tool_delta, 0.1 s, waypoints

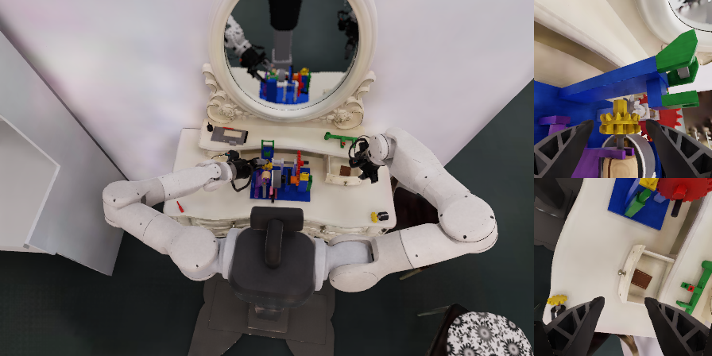R 351 1009 568, -9 98 20, -23 -21 95, 46. L -14 1117 647, 75 47 46, 55 -83 -5, 57. Camera 1242, 1 88 47, 100 -1 0

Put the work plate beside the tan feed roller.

R500500501500500500501 L497501490499500502501
